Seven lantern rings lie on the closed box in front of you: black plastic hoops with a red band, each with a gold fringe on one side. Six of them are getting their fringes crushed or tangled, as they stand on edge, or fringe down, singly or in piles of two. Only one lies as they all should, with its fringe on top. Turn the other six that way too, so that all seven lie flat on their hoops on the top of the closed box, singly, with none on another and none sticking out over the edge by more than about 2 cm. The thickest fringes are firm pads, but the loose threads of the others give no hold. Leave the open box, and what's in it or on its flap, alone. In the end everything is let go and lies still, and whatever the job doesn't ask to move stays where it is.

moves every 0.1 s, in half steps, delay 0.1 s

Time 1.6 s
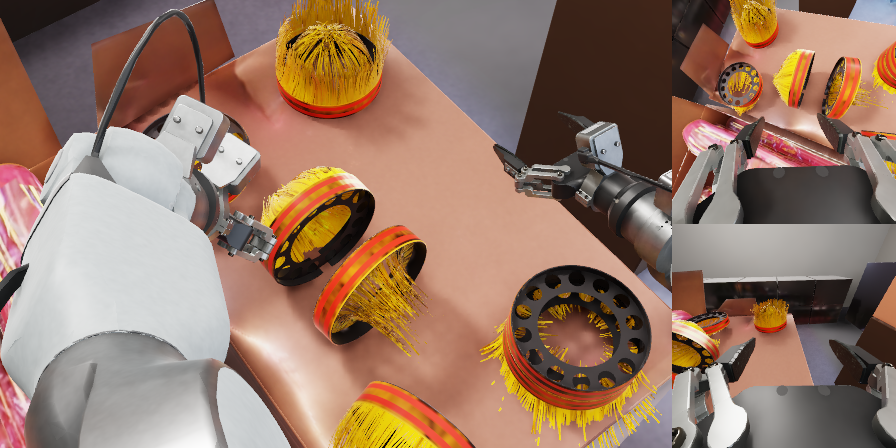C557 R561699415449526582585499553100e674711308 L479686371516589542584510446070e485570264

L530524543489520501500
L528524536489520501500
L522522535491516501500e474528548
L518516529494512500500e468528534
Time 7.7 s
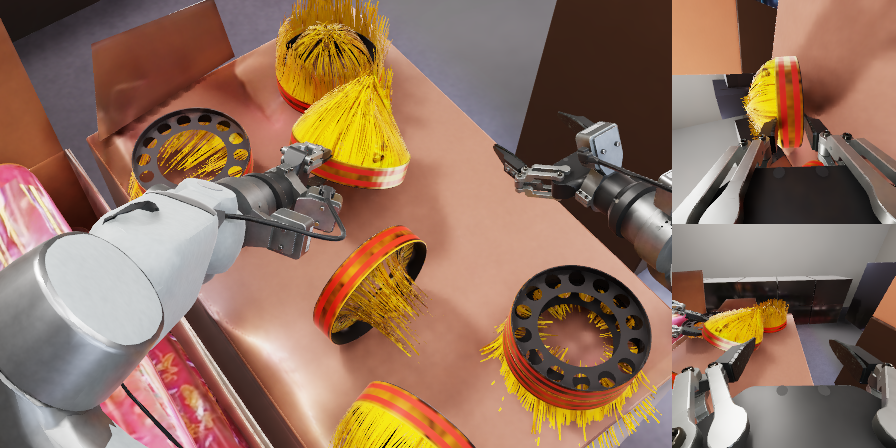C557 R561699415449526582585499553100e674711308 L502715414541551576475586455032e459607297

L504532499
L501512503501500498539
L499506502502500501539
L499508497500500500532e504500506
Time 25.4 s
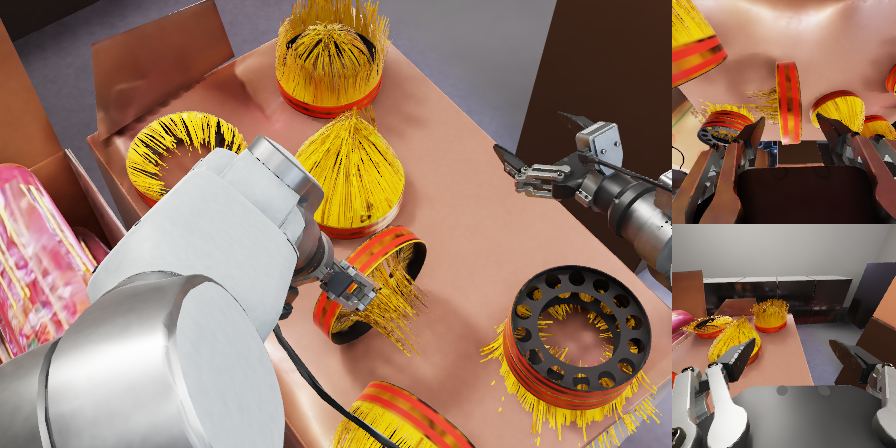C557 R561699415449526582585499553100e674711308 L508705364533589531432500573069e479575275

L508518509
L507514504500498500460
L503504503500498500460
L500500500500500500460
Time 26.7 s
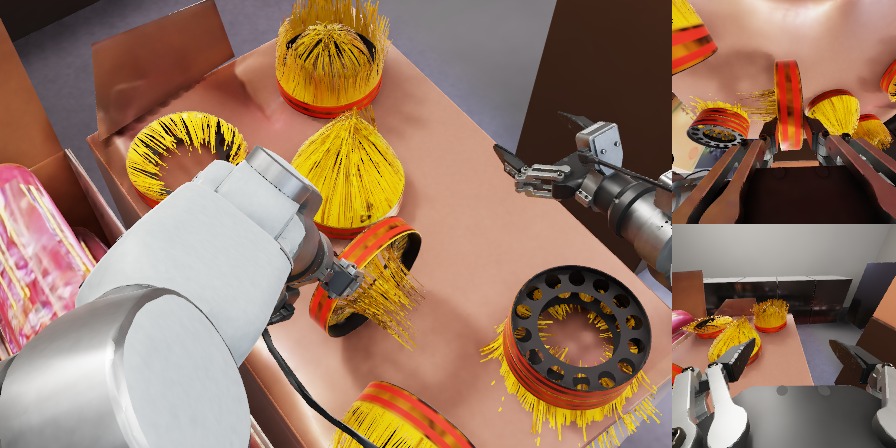C557 R561699415449526582585499553100e674711308 L506703367532585542425496566030e475577272

L501496492
hold
L499498504
hold
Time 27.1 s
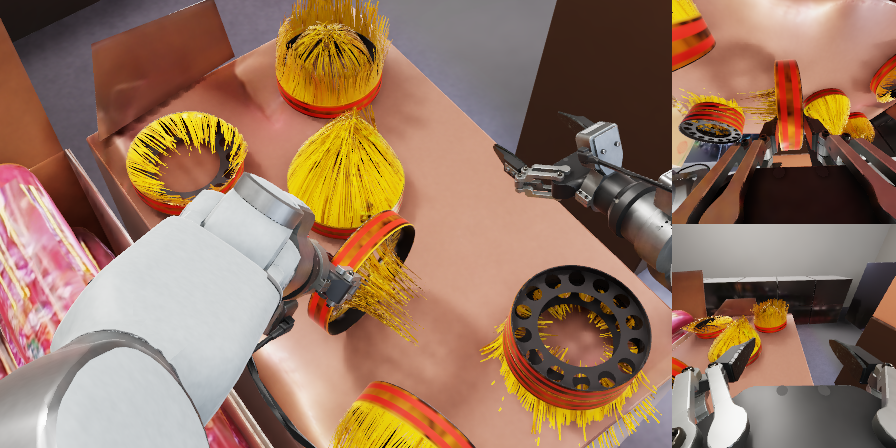C557 R561699415449526582585499553100e674711308 L506703366532584543424495565030e472577267

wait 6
L500500500483462480490
L500500500469422459490
L499498502467412454490
L498500499466412455490e515492505
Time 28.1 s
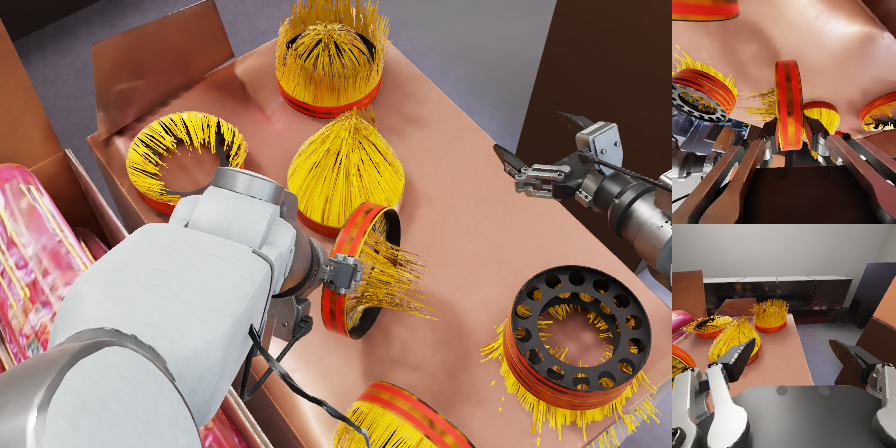C557 R561699415449526582585499553100e674711308 L507703366533584543406525523030e472577268

L496502499466412455490e528484511
L494502498465412457490
L492502498465412457490
L494500498465412457490
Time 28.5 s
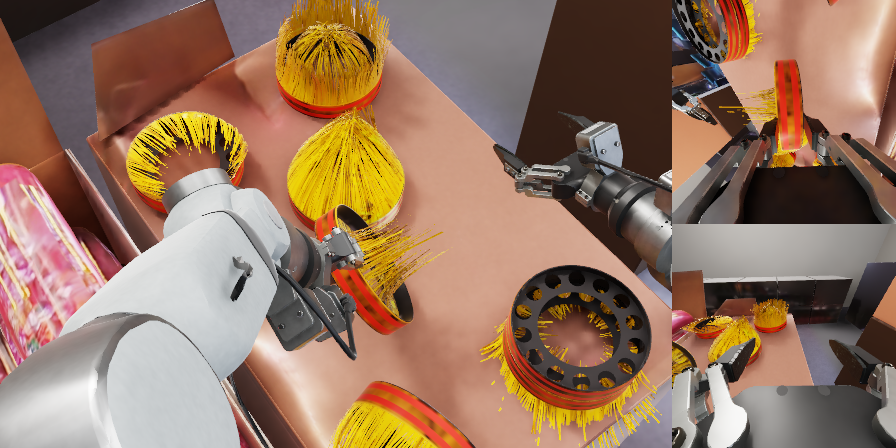C557 R561699415449526582585499553100e674711308 L507703366533584543429552453030e475576269

L477496495491440470490
L460490493518466485490e452512440
L457518482526474485490e425532444
L466546476526476483490
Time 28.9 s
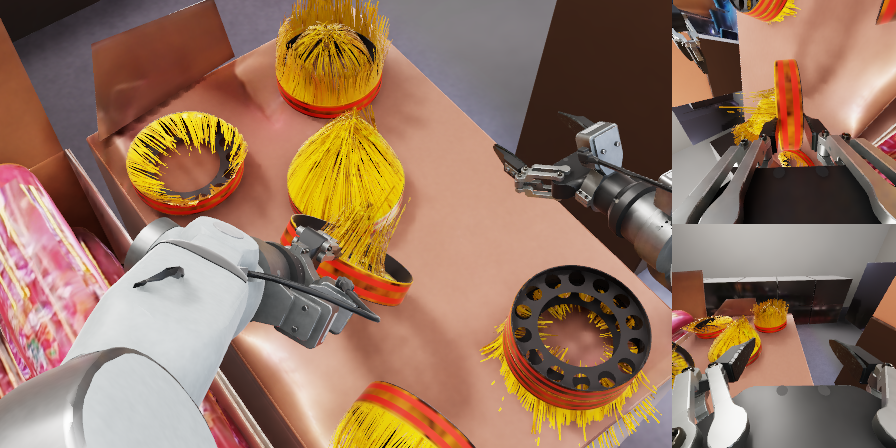C557 R561699415449526582585499553100e674711308 L500702367530575559457566438030e470578265

L470568469523476480490
L476572469523476480490
L483562476523476480490
L490552478524478478490
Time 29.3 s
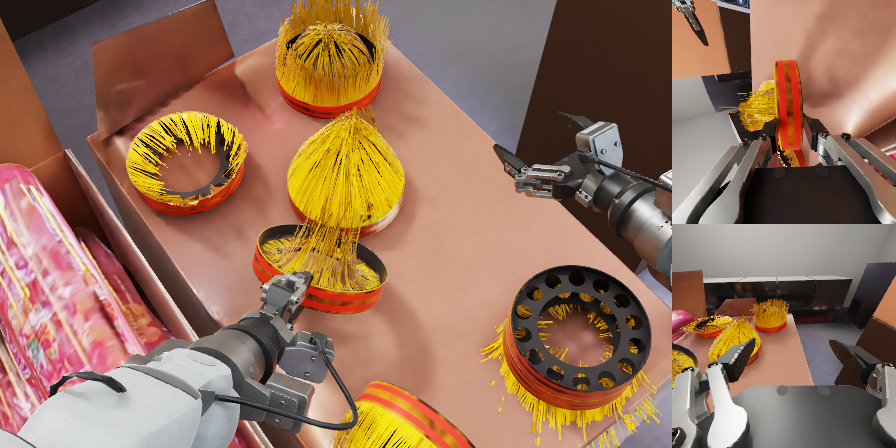C557 R561699415449526582585499553100e674711308 L493713364527558577477582447030e455590262

L495536484513488485490
L497530484500496494490
L499510497500500500540
L498506499500500500540
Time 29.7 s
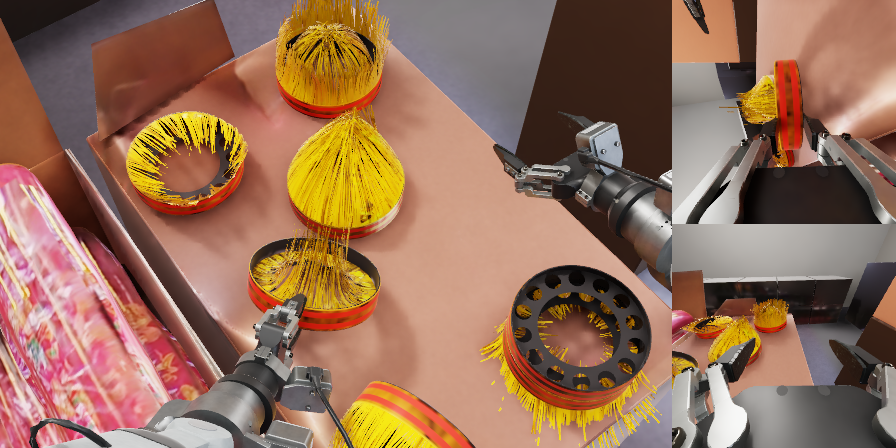C557 R561699415449526582585499553100e674711308 L492719361526552582485586451048e447600263

L500504500502500501531
L501504498502500501512
L500506494496500501500
L499506491489500503500
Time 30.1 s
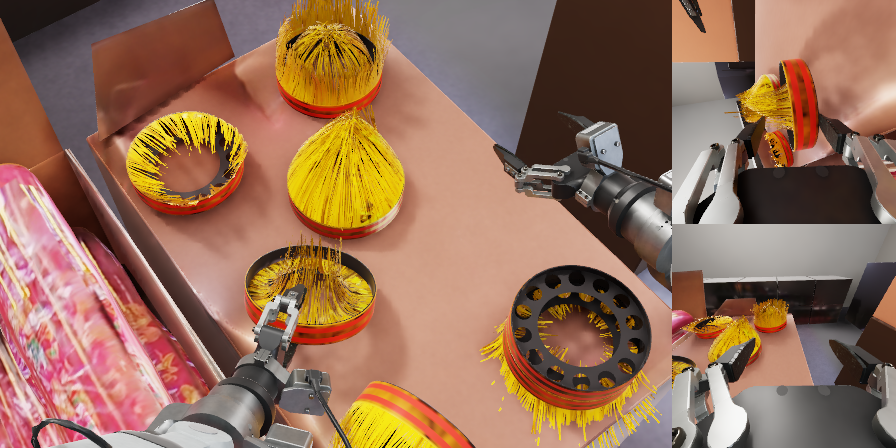C557 R561699415449526582585499553100e674711308 L492720361525553581484585450069e447600264

L497520484484502505500
L496532480481502507500
L492540479479500506500
L494540479479500506500
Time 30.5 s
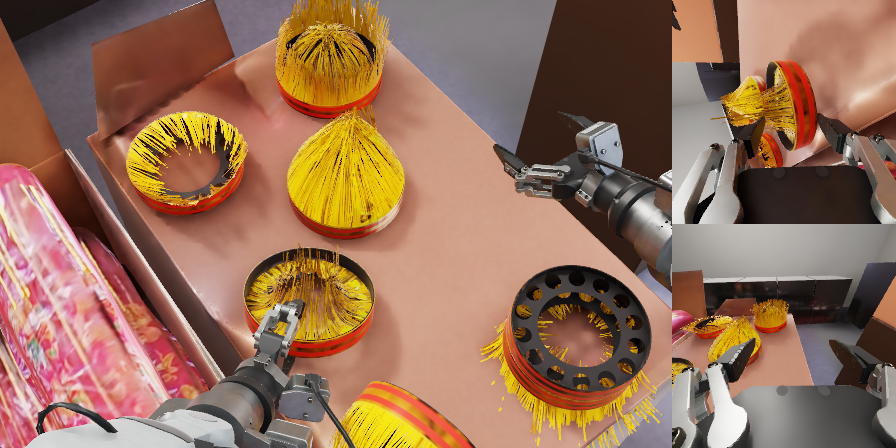C557 R561699415449526582585499553100e674711308 L491726357523564573481577439069e451597267

L493536481481500507500
L495530482483500507500
L493516477486500506500
L493506470486502504500
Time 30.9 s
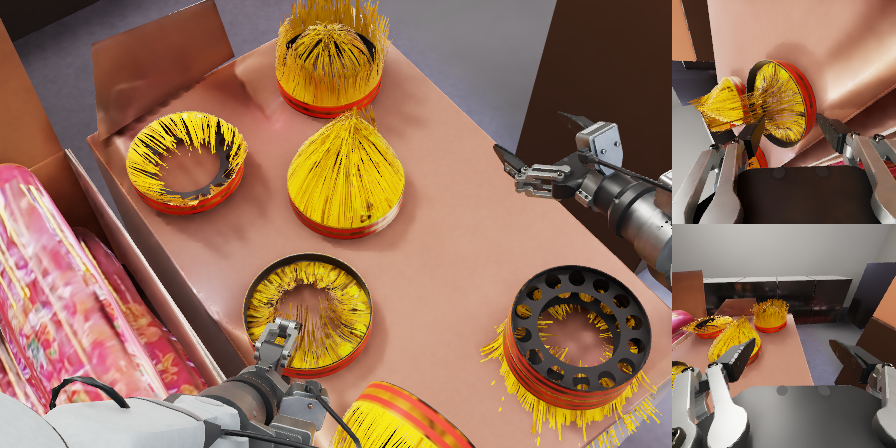C557 R561699415449526582585499553100e674711308 L489733353520574564478567429069e454593269

L491472468493500502500
L489444469
L489418463
L484404457e571426397
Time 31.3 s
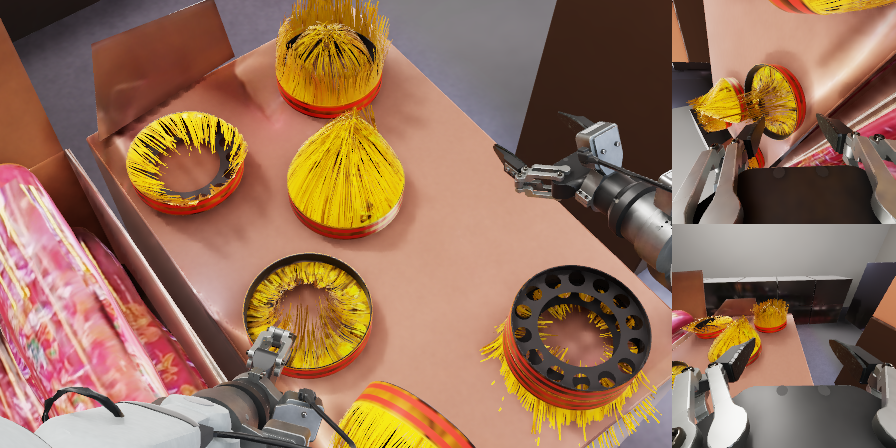C557 R561699415449526582585499553100e674711308 L488724346520577561477564427069e461585259

L483394461502500501521e586428391
L483394463501500503521
L487434481503498503514
L493476496
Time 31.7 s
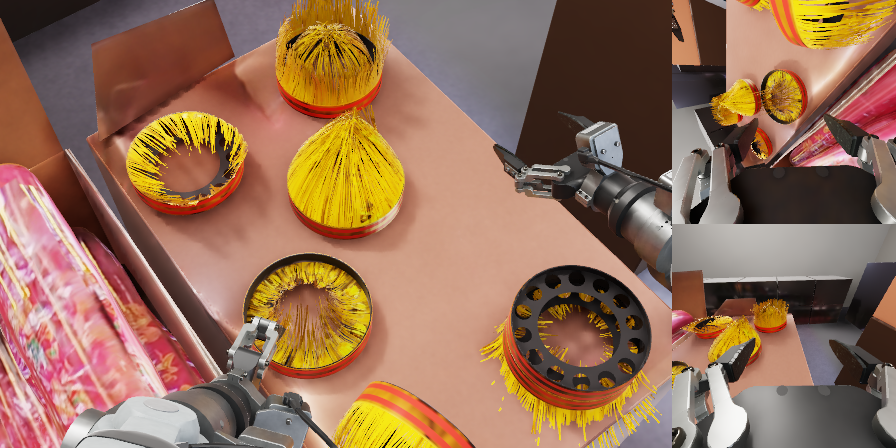C557 R561699415449526582585499553100e674711308 L485705339520576562476565427089e474574243

hold
hold
hold
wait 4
R504510482496486494469
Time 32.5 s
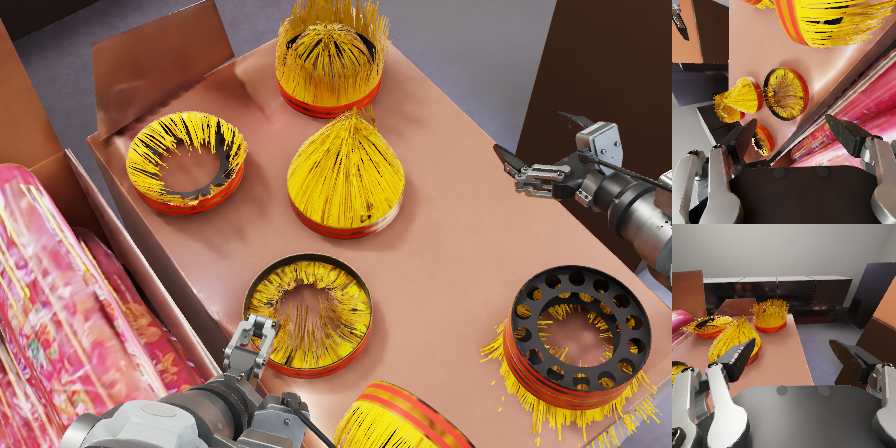C557 R560699414447527580583499555097e678706307 L485705339519576562477565427089e476573240

R509522467493472489469
R525524455494470487477e599374492
R530526445493470489494e593362484
R520520458495480490500
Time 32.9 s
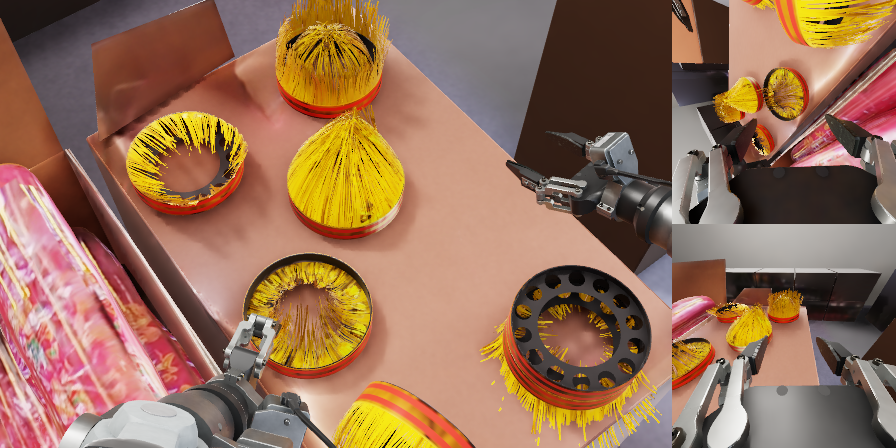C557 R563703406434534567571497571070e688693305 L485705339519576562477565427089e476573240

R522516457494482492500
R525512441494472492500
R526510460498482493500e526450466
R531510464498482493500e518464464
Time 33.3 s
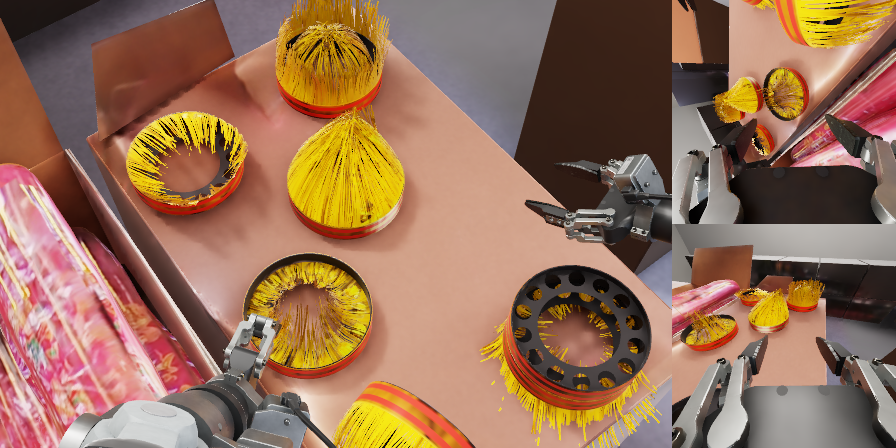C557 R567705396427539556559496580070e696681299 L485705339519576562477565427089e476573240

R529512442494472492500
R531508468496484494500
R533510469497484495500
R532514452496474494500
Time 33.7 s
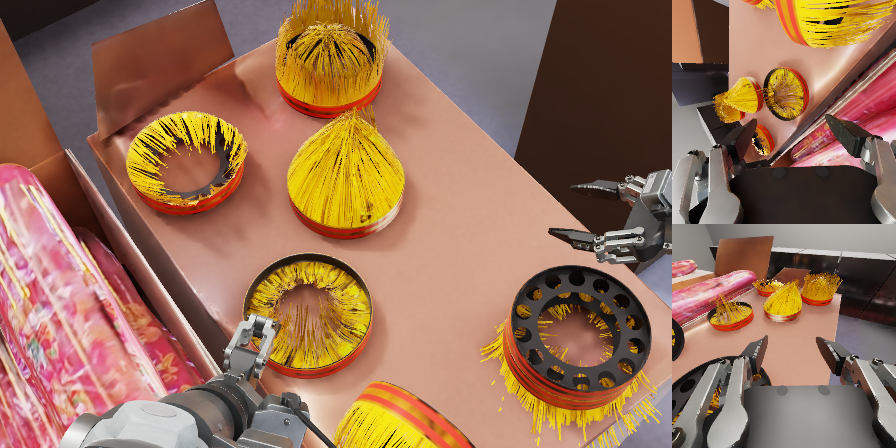C557 R571707385420544541544497590070e698677292 L485705339519576562477565427089e476573240

R531510468497482497500e507482479
R528510478499486497500
R524514470497484495500
R524512476497486497500
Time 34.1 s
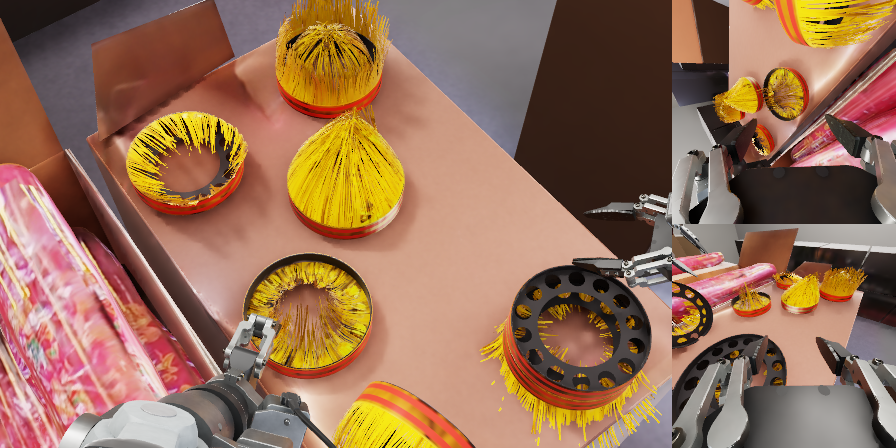C557 R576709378416547528530498595070e699674287 L485705339519576562477565427089e476573240

R520508483499488497500
R516508488499492497500
R512506489499490497500
R510506489498488499500
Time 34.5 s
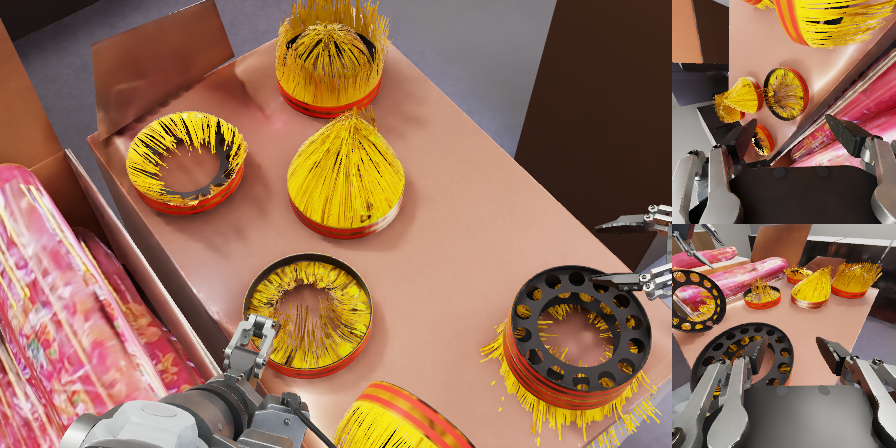C557 R579710374414548520522499598070e699673287 L485705339519576562477565427089e476573240

R511508493498488499500
R513508494499488497500
R511508491499486497500
R508506494501490498500
